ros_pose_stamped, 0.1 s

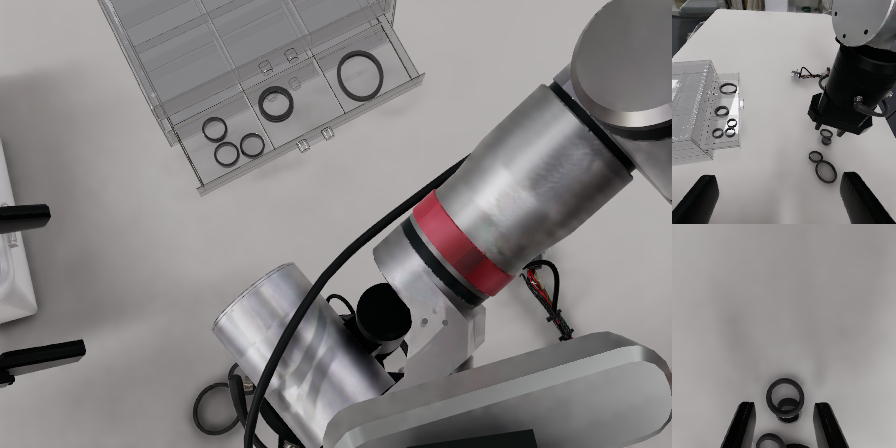R 183 20 35, 0 0 -100, -95 30 0, 41. L 297 181 205, 1 -86 -52, -100 -4 4, 88. Camera 138 19 848, 22 -6 -97, -27 -96 0
right_pose: {position: {x: 0.1829, y: 0.0200, z: 0.0349}, orientation: {x: -0.592, y: 0.806, z: -0.002, w: 0.000}}
right_gripper: {position: 0.0409}
left_pose: {position: {x: 0.2973, y: 0.1810, z: 0.2050}, orientation: {x: 0.634, y: -0.596, z: 0.342, w: 0.354}}
left_gripper: {position: 0.0878}

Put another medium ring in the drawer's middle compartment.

right_pose: {position: {x: 0.1833, y: 0.0200, z: 0.0343}, orientation: {x: -0.590, y: 0.807, z: -0.002, w: 0.000}}
right_gripper: {position: 0.0422}
